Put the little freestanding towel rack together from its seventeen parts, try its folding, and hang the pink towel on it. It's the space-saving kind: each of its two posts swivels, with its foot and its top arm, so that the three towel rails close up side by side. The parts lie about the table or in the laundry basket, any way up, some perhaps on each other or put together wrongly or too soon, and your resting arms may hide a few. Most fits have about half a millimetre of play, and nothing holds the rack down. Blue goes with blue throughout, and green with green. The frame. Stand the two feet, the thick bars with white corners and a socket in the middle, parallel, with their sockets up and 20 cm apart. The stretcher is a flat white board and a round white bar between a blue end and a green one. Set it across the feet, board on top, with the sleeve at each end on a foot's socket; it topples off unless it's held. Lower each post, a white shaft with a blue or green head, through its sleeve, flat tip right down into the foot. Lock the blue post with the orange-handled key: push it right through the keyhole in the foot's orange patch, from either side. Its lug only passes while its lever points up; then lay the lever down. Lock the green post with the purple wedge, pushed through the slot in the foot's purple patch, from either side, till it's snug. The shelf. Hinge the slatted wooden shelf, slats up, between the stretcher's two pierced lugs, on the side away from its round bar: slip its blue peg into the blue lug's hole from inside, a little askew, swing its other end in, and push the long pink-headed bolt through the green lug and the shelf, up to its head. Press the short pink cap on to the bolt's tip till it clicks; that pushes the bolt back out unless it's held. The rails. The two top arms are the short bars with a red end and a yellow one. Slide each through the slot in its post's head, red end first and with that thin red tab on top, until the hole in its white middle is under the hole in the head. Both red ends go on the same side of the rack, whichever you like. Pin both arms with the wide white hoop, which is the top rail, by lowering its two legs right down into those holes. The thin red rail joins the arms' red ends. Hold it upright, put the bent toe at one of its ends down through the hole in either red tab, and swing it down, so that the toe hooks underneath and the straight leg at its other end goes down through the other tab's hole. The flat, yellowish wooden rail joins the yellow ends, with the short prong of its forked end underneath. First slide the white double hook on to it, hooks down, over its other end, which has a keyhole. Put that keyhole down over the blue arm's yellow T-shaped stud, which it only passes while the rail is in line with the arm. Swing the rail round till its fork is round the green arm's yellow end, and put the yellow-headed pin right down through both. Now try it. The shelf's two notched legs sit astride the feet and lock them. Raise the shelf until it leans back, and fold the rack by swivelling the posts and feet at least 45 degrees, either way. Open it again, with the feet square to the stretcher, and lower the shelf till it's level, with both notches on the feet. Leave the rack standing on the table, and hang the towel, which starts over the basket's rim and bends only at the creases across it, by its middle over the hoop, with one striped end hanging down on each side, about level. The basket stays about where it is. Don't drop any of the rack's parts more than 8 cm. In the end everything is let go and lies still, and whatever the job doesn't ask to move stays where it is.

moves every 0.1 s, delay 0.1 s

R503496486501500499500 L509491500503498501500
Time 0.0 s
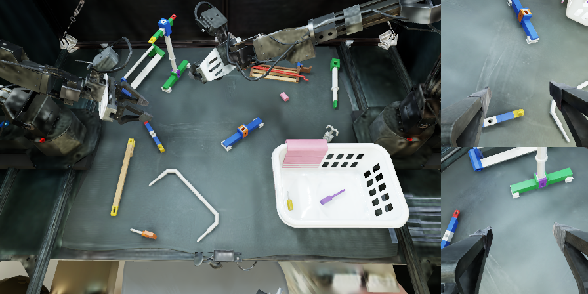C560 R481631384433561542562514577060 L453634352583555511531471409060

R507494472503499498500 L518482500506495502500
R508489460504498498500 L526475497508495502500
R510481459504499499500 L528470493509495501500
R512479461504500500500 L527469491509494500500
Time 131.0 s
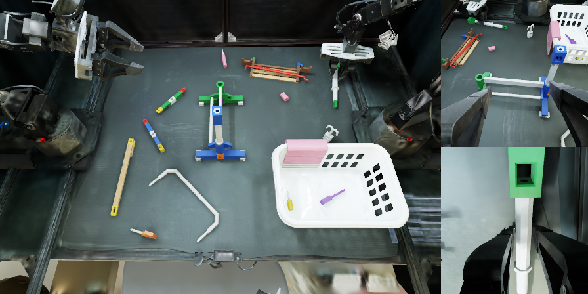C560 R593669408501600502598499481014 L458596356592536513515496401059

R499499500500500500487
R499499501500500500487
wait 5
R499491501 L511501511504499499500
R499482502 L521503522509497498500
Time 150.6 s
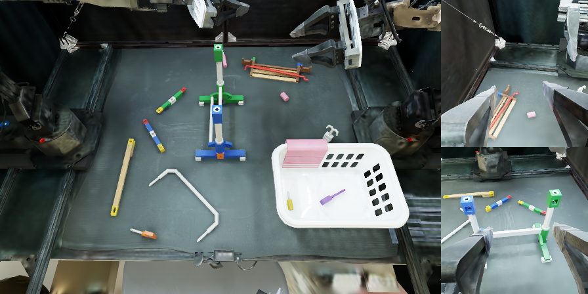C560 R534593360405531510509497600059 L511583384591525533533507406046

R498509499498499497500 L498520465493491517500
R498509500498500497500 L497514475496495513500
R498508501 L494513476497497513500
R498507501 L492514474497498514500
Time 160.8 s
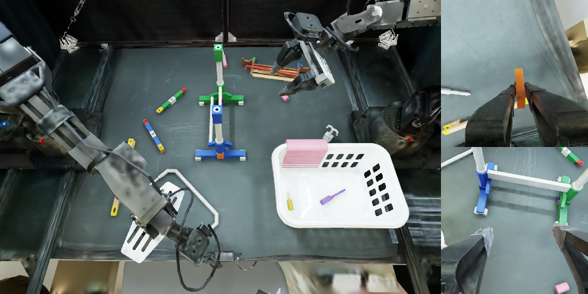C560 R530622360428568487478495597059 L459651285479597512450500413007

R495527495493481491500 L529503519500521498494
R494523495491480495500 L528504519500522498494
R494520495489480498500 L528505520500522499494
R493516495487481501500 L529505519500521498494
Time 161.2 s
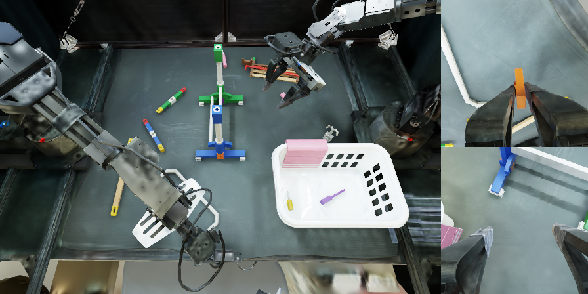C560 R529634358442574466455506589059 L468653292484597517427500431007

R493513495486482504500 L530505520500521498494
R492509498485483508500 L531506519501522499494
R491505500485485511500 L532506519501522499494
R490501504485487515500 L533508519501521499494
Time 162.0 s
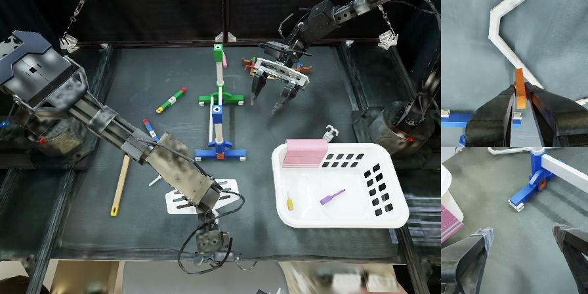C560 R524644359449543426423516562059 L488659305496597525401500483007

R495492507494498512500 L519503519501508499494
R495492507495499512500 L514501521500506499494
R496491507495499511500 L512502524500505499494
R497491507496500510500 L510500524500504500494
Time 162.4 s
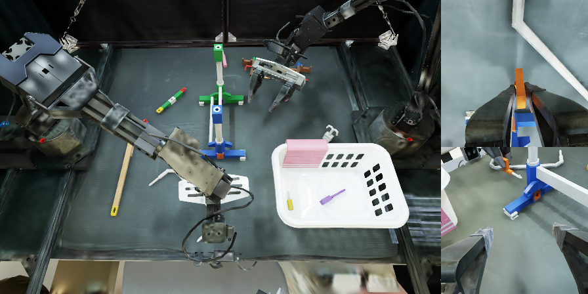C560 R523645362446530421420511559059 L494662310500597526400501495007

R497491506497499509500 L507499519500503500494
R498491504498499507500 L505498514
R497491506498500508500 L503497509
R497491507497501510500 L502496506
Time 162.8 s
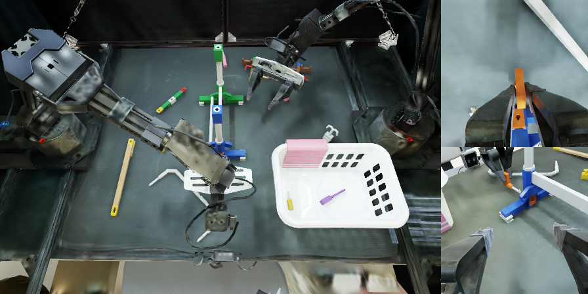C560 R522645364444523420419507558059 L496663316500596526400500499007

R498491508497501511500 L501496504
R498491509497501511500 L501495504
R498491509497501511500 L501496503
R497491507498501508500 L500495503
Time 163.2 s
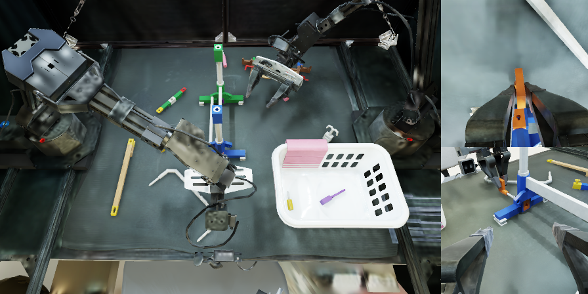C560 R522645366442514420419502559059 L496663316500596526400500499007

R498490504499500505500 L501495503
R499490502500500504500 L501495502
R499490501500500504500 L501496501
R499490500500500503500 L501498500
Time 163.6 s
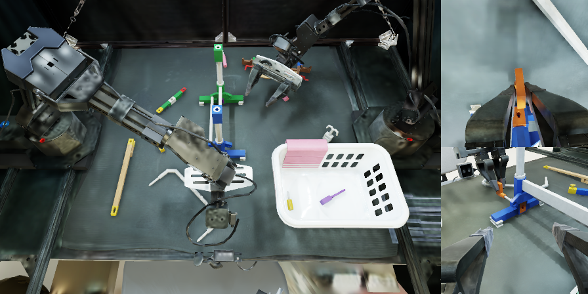C560 R521645368441511420420500560059 L496662317500597526400501499007

R499490501
R499491501
R500493500
R500494501
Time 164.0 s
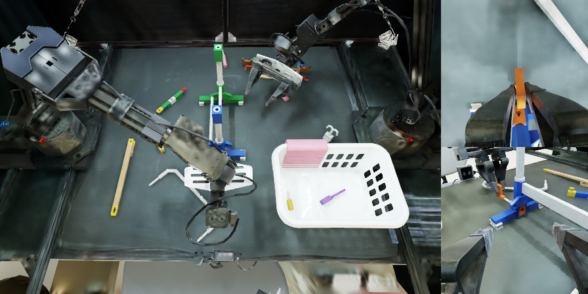C560 R521644368440510420420499560059 L496662317500597526400501499007

R500497500
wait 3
L500499502
L500499505501501499494
L501499507
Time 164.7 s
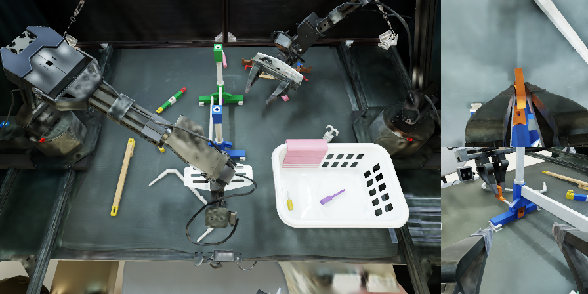C560 R521643368440510420420498560059 L496662317501597526400501499007

L501498507
L500499504
L501499502
hold
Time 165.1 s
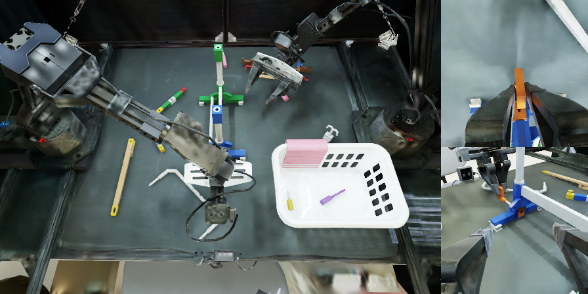C560 R521643368440510420420498560059 L496662319501596527400502499007

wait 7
L500499501
L500500502
L500500505
L500500506
L500499506
L500500507
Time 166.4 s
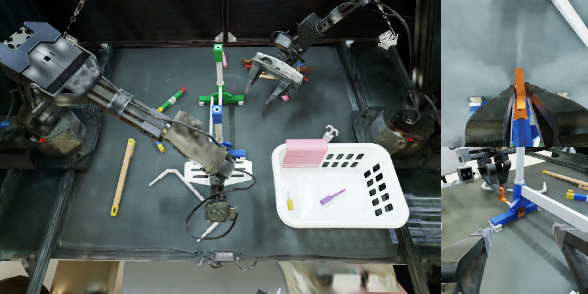C560 R521643368440510420420498560059 L497662320502596527400502500007

L499500505
L499500505500501500494
L499499504
L500500502
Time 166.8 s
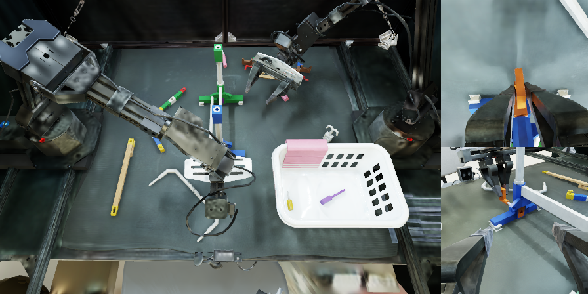C560 R521643368440510420420498560059 L497662322502596527400502500007

L499500502
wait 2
L500500507
L500500511
L500500510
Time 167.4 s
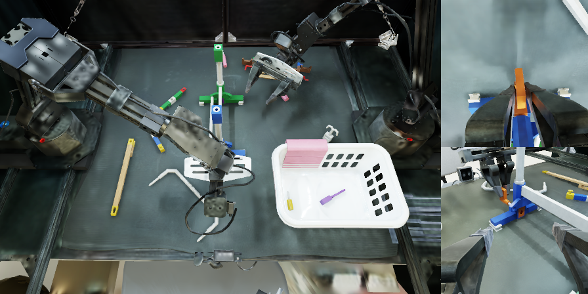C560 R521643368440510420420498560059 L496662323502596526400502501007

L501499509
L500500508
L500500508
L500500508
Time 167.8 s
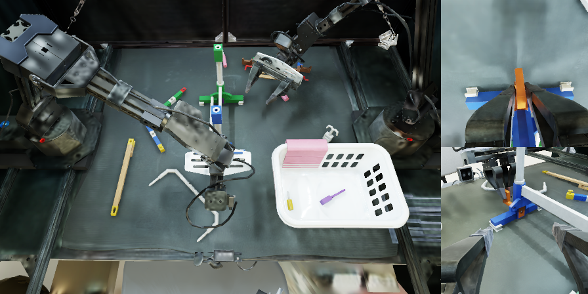C560 R521643368440510420420498560059 L496662326502596527400502501007

L501499507
L501500508
L500500505
L500500502
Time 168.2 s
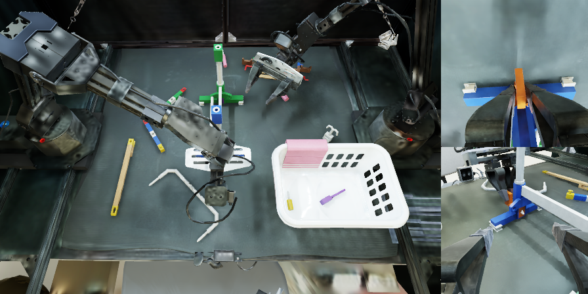C560 R521643368440510420420498560059 L497662329502596526400502501007

hold
hold
L500499501500500493494
L499499501500501486494
L499500500500501481494
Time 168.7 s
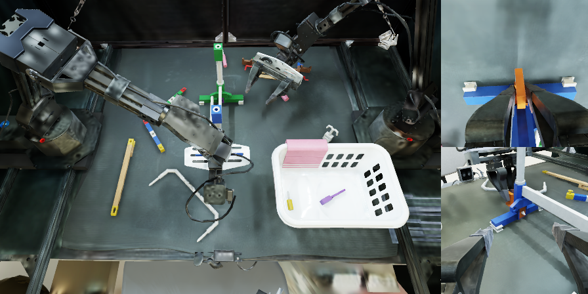C560 R521643368440510420420498560059 L496662330506596526400506501007

L499500497500501480494
L499500496500501480494
L499500496500502480494
L499500495500502481494
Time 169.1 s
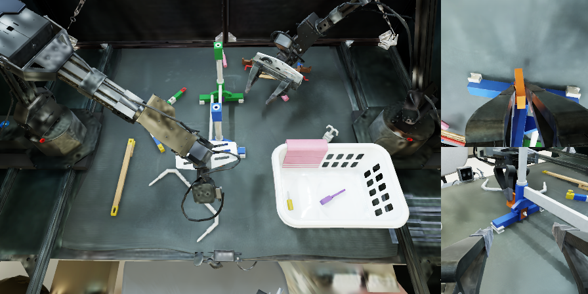C560 R521643368440510420420498560059 L496662331529592527405530499007

L499500495500503482494
L498502496500503484494
L498502495500503485494
L499503496501503487494
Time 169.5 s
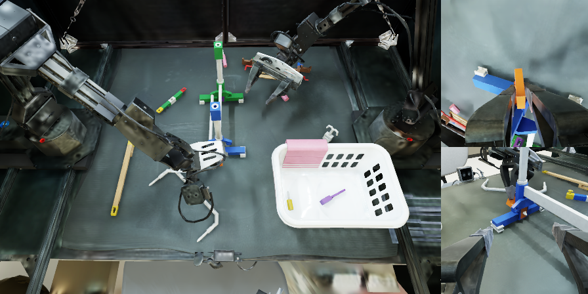C560 R521643368440510420420498560059 L496661331549583527414551499007

L499502496501503488494
L499502495501503489494
L499502496501502489494
L499502496501502489494
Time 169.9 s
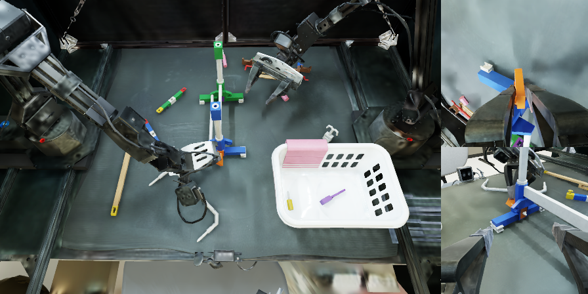C560 R521643368440510420420498560059 L495662331561574526423564499007

L499503495502503489494
L499503496502503494494
L498505496502502498494
L498506497
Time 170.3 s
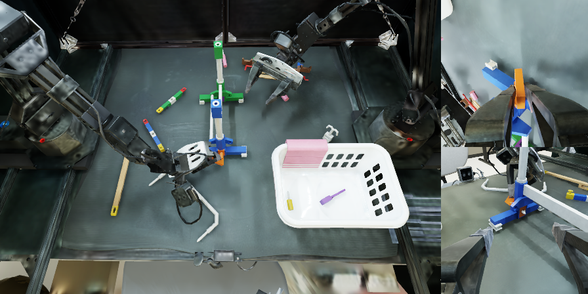C560 R521643368440510420420498560059 L496661330570567526431572500007

L498506497
L499505496
L498506496
L498506498
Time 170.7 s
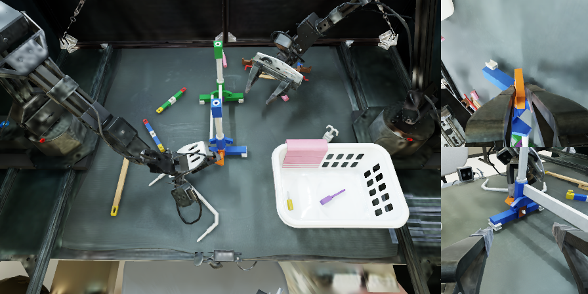C560 R521643368440510420420498560059 L496661330570566526431573500007

L498505498
L499503499
L499502499
hold
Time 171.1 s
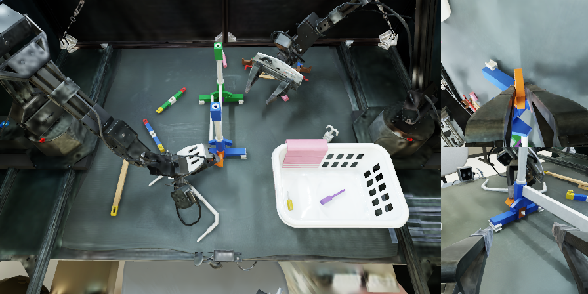C560 R521643368440510420420498560059 L495662330570567526431572501007

hold
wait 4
L500500500500500500514
L500500500500500500514
L500500500500500500510
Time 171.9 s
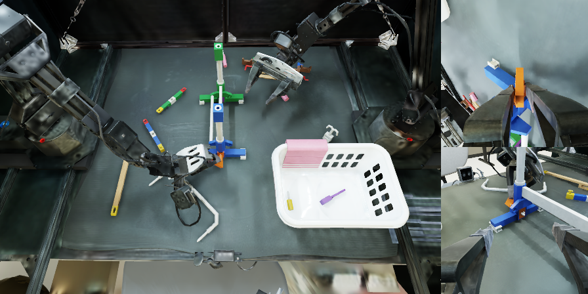C560 R521643368440510420420498560059 L495662329570567526431572501014

hold
hold
hold
hold
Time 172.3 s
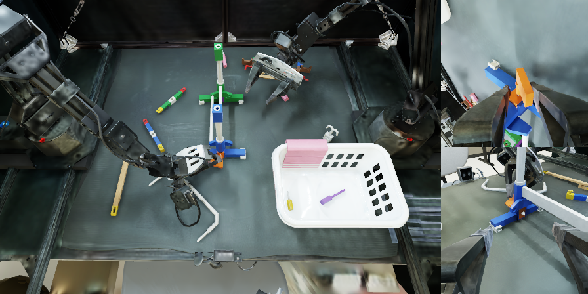C560 R521643368440510420420498560059 L495662329570567526431572502020

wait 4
R504498487500495494471 L491491497
R508497475499489488471 L482482493
R512496466500486484483 L477469493498499499500
R513498463501484483500 L475464494495497498500
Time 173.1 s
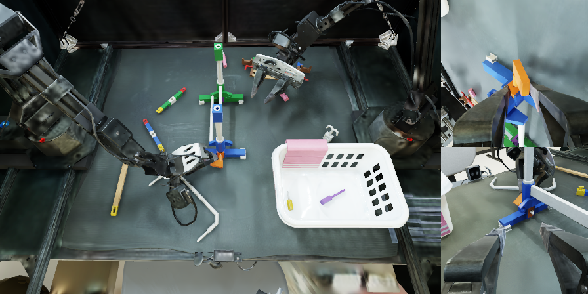C560 R523642364446514417417506555032 L492659329569567527430572500020

R510498474501489489500 L482474498495497498500
R511498477502490488500 L488477506491493497540
R514498475503489485500 L490475512488490496540
R517499471505487482500 L491471517484487495527
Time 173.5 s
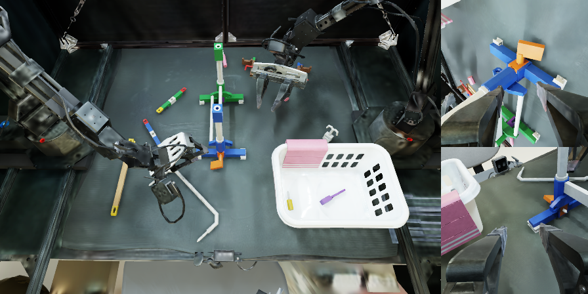C560 R527641355461523411412520543031 L485650329569567526433573489043

R519499469505486482500 L492472519483485495508
R519499473507488482500 L492472519482485494500
R520499475508489482500 L491473518482486494500
R521500477510490482500 L490473517481487493500
